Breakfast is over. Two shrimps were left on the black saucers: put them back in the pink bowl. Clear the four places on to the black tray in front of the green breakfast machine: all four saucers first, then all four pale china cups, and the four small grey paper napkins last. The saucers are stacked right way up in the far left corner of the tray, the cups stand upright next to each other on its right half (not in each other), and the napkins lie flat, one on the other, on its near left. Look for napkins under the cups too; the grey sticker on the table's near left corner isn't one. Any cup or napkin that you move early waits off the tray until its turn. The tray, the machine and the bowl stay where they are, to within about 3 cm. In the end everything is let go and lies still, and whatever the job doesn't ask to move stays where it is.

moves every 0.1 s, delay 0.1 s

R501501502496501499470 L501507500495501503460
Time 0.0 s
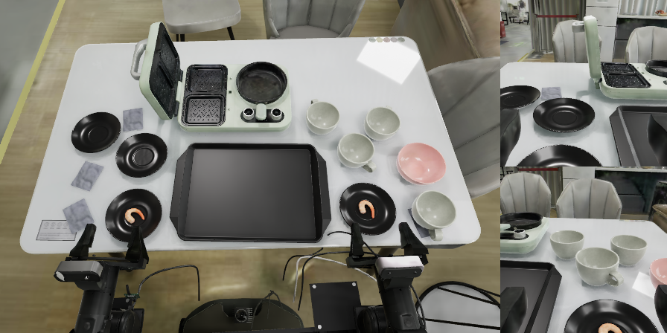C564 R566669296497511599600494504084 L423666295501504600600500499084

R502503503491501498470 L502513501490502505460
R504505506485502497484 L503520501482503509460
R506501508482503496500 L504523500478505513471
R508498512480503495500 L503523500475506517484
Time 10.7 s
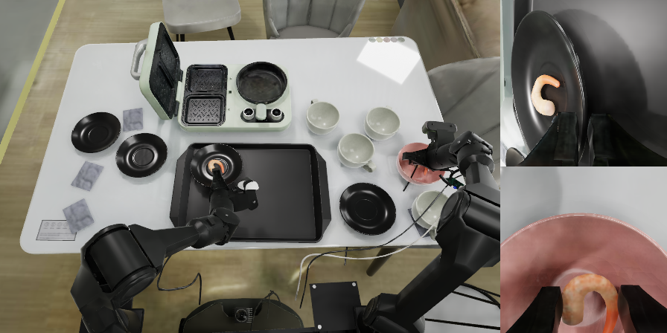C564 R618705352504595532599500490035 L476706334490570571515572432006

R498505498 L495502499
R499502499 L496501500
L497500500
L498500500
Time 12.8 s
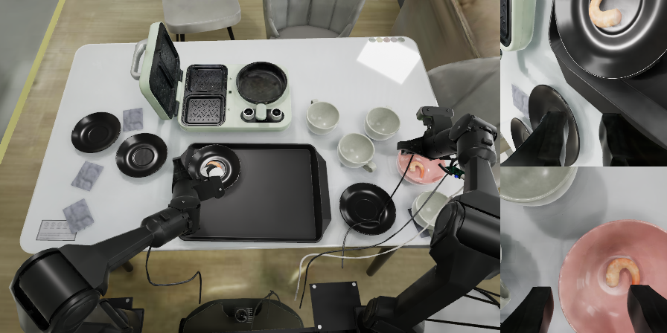C564 R607688351501595532600501496048 L453691333480571567520570432020

R425500500502489500500 L440507529495499494500
R426499502503489500500 L442503530496499493500
R427499502503489499500 L444498533499498492500
R427499502503489499500 L447497534500498492500
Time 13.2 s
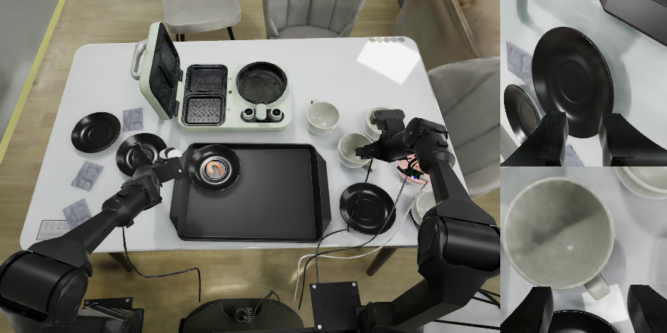C564 R577689350493595531599503513048 L424691342475576560528565429020

R427500503504489499500 L448499534500498493500
R427498503504489500500 L449497537501499493500
R427496503505489500500 L447493540503499494500
R427495503505488500500 L450498543505500496500
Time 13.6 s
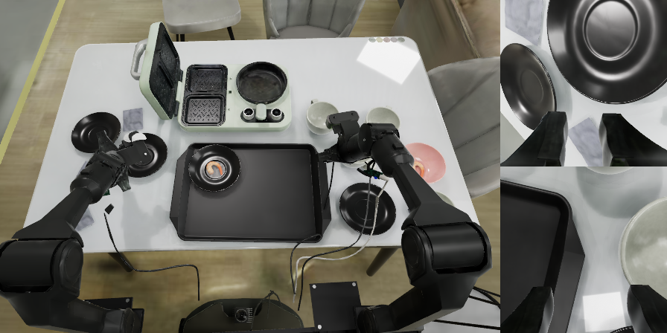C564 R551689348489594531596503527048 L403692349473581552535558427020

R426493506505488500500 L452505544506500498500
R426494507505488500500 L467516538506501498500
R426495506504489500500 L479522531506501498500
R426496503503489500500 L492512525508501497500
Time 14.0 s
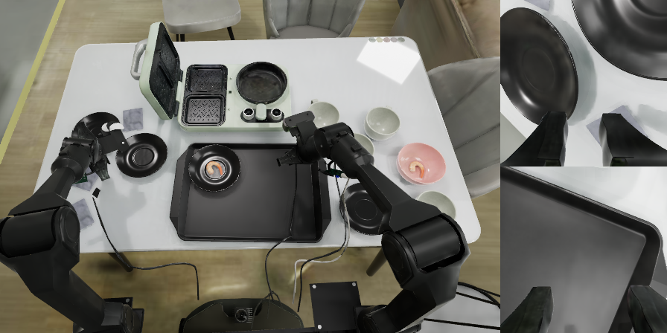C564 R525687348483593533591503541048 L388698356473585545536552423020

R426496502503489499500 L498498524511501498500
R427494502503488499500 L500487524514501498500
R427492502503488500500 L500484523514500499500
R430493503504489500500 L500484523514501499500
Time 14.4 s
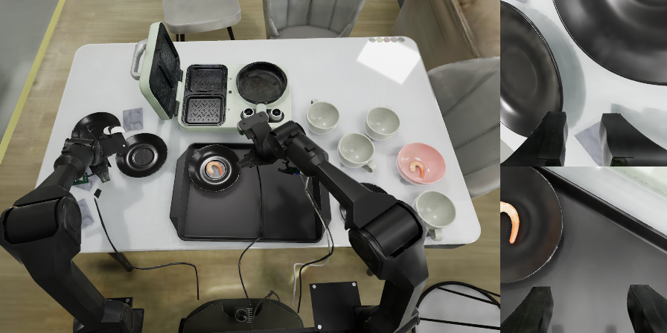C564 R499687348477592531584503553048 L387704357474587542537549421020

R433495504504490500500 L500484522514500498500
R442506506504491500500 L500486520513501499500
R451515507504493500500 L500488517510501499500
R470521506503496499500 L501490513508501500500
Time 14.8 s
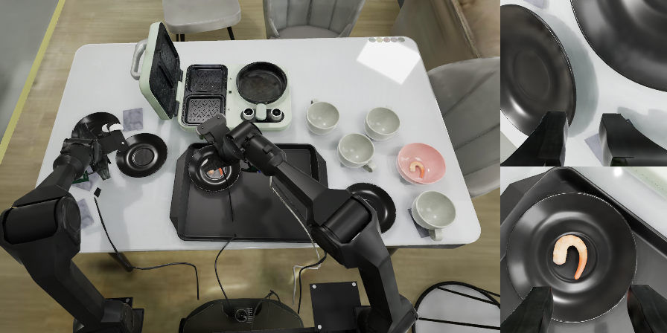C564 R476690347473592529577503564048 L386702359475585547538553424020

R484522505502498498500 L501492509505501500500
R494509506 L500495506504501500500
R497495508504500501500 L500496503
R497486509505500502500 L500498502
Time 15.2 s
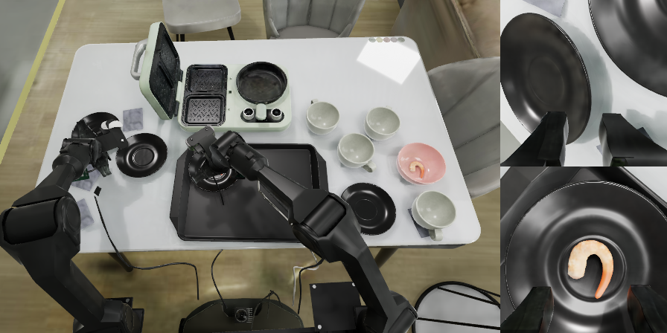C564 R471701346476594525575502566048 L387700362475582551537557427020

R497482509506500503500
R498483509506500502500
R498485508505500502500
R498486507504500502500
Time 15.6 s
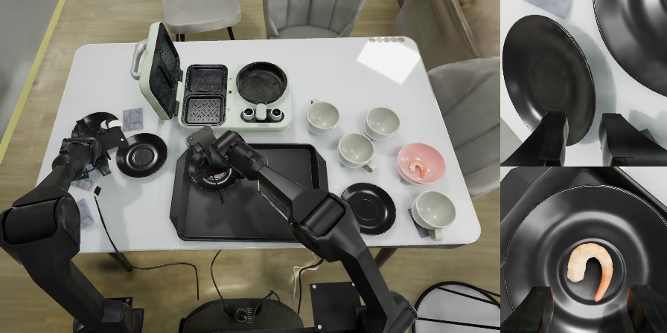C564 R471701347476594526575501566048 L386700362475582552537558427020

R498488505504500502500
R499490503503500502500
R500494502
hold
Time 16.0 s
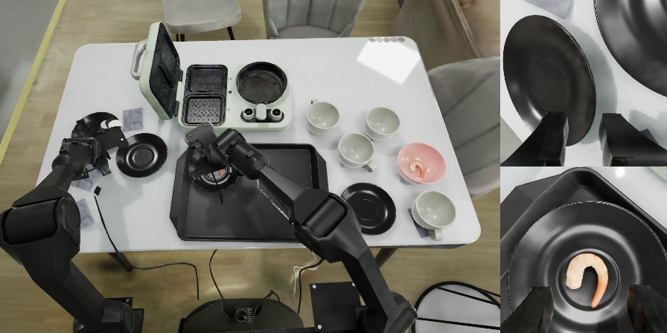C564 R470698349474592529575500566048 L386700363475581552537558427020

R501502499
R501502499
hold
hold
hold
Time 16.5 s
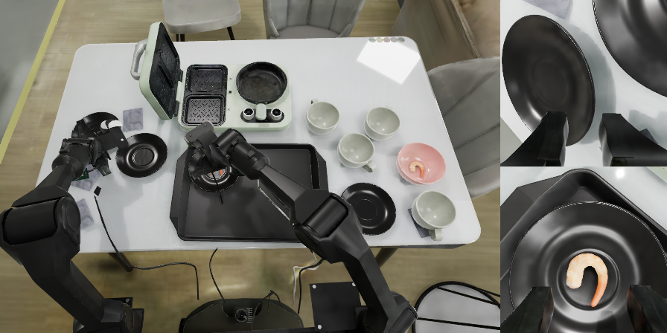C564 R470697348474592529575500566048 L387700362475582552537558427020

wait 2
R497503504501501500505 L498502504501500501500
R494506508502503501505 L496504508502501501500
R492518510501504501500 L494513511
R490531510500504501500 L492523512499500501500
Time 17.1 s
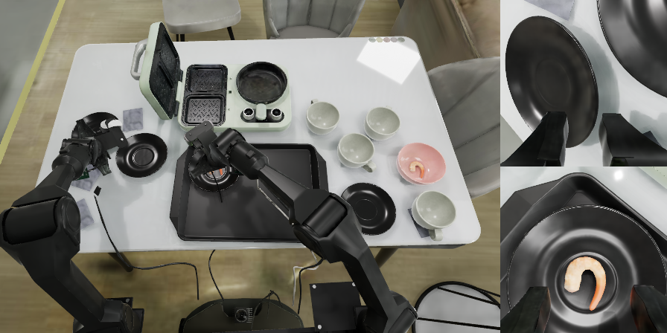C564 R470697349474592530576500565052 L386700363475581553537559428020

R493535505499503499500 L493525510
R496533501498501498500 L494524508498500500500
R497523500 L495517507
R498517500 L496513508
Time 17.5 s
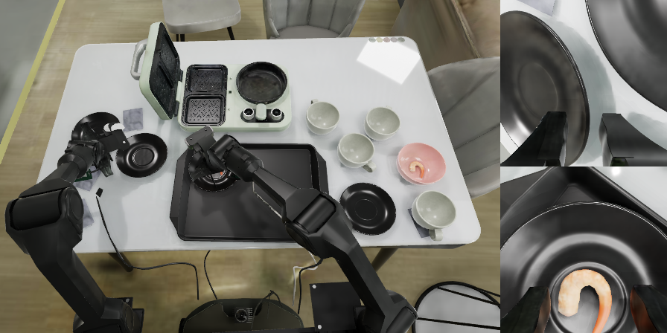C564 R468708351476592530579500562052 L384709365475582552537557427020

R498511500 L498507506
R499508499 L499503505
R499506499 L499501503
R499506499 L499501503
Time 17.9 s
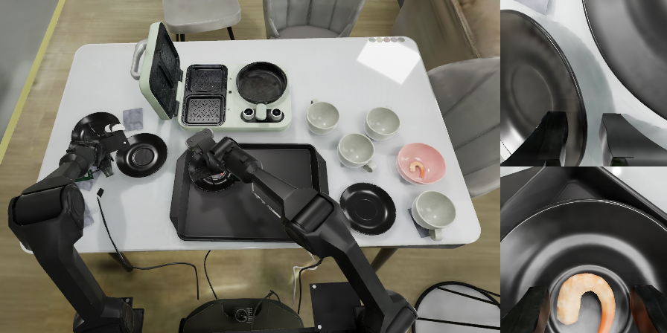C564 R468710351475592531578501562052 L384711366476582552537557427020

R499505499 L499501502
R499505499 L499501502
R499504499 L499501502
R500504499
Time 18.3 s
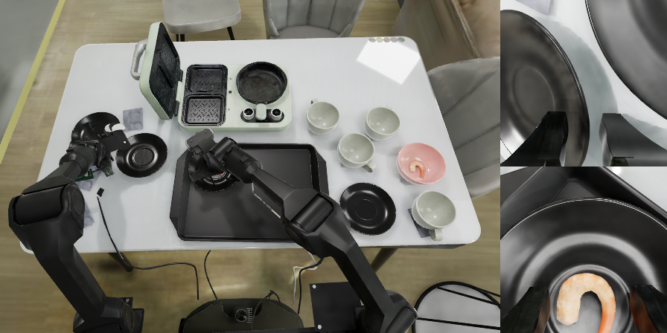C564 R468710351475592530579501562052 L384711367475582552537558427020

R500503499
R500503499
R500503499
R500503499
R500503499
R500502499
R500502499
R500502499
R500502499
R500502499
hold
R500502499
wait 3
R500502500500500500478 L500503499499499500480
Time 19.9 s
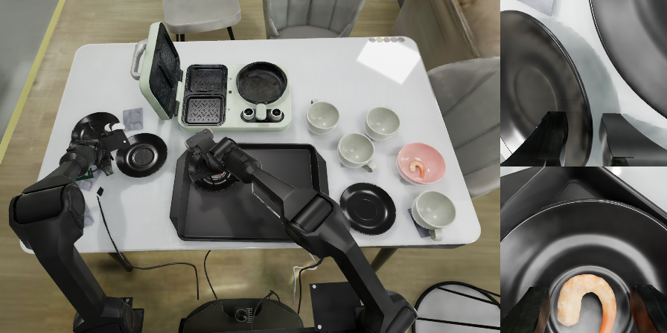C564 R468710351475592531578500562052 L383711367475581552537558427020

R500502500500500500478 L500505499499499500480
R502503500500500500489 L501503499499500500492
R504503501499501499494 L502505498499501500493
R504504501499501499495 L502506497499501500493
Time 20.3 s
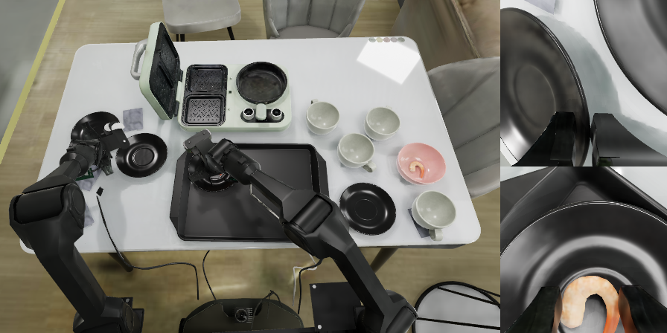C564 R467710351474592531578501563036 L383711368475581552537558428009

R505504501499501499495 L502506497
R505491501499501499505 L503493497
R505478501 L503479496
R511461500 L507461492
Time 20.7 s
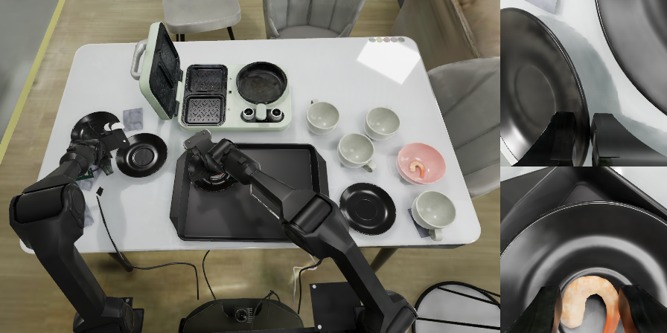C564 R467710351474592531578501563036 L383711368475581553537559428009

R517445500500502500500 L511445489499502500493
R531440502501504501500 L527449478500505500495
R545440504502506503500 L541457468502507500500
R558456504502507502500 L555469463505510501500
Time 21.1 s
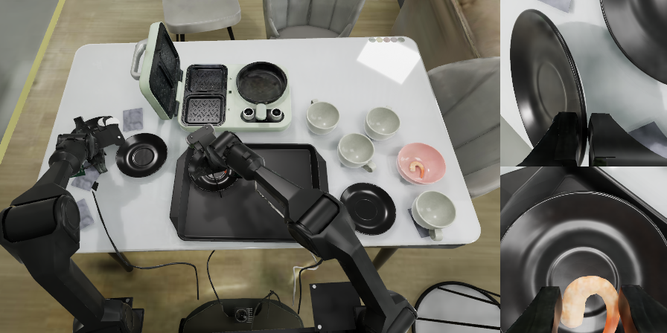C564 R473701350479593529579499561036 L386698361476583550536555425005

R565472503501507502500 L562479461507512501500
R569480503501508502500 L565486461508513501496
R573482504502508503500 L566489462509514501496
R575482504502509503500 L566490466509513500496
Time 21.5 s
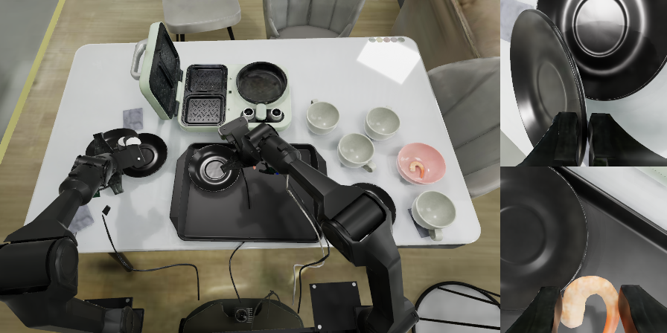C564 R495695349483594528584499554036 L406693345481582553527557422005

R576483504502509502500 L565492469508513500496
R576485503502509502500 L567494473507513499496
R576487502501509502500 L569495474506512500496
R576488502501509502500 L570493479506511501496
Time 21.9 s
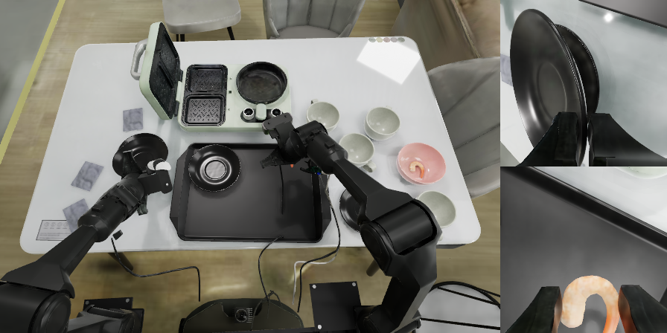C564 R522692350486594530590499545036 L428691334489578562516563424005

R576489502501509501500 L567491484506510503496
R576490501501508501500 L569488496507509502496
R576490501500508501500 L572486507507509501496
R575491500500509501500 L563498514505508503496
